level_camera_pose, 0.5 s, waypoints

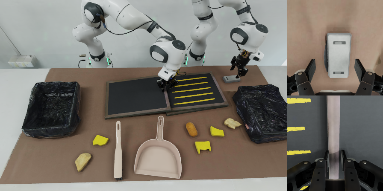R 139 828 667, -8 100 -2, -99 -9 -9, 25. L 634 833 817, 1 100 0, 16 -1 -99, 75. Camera 889, 0 80 60, 100 0 0
R535707417492600498401491491025 L658708454501600500516499401075

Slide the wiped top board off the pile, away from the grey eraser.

R519704416497600500400497491000 L658718452500600500516500401070
